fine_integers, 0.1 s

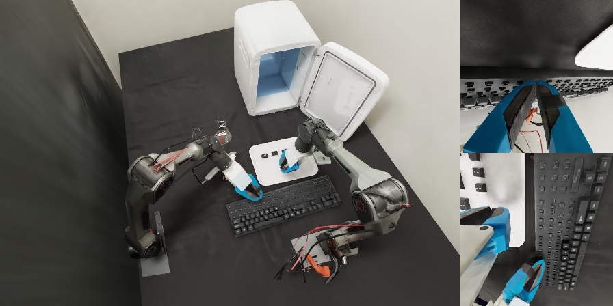R 287 -187 56, 5 2 -100, -97 -24 -5, 13. L 173 -76 31, -40 -56 -73, 64 -74 22, 0. Camera -135 26 955, 48 0 -88, -2 -100 -2
28695,-18709,5581,-24375,19104,-374,1275,17279,-7579,3095,24496,7954,-8148,0

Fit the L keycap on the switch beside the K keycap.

21826,-17856,5834,-24460,19079,-168,854,17181,-7200,943,24863,8215,-8085,0
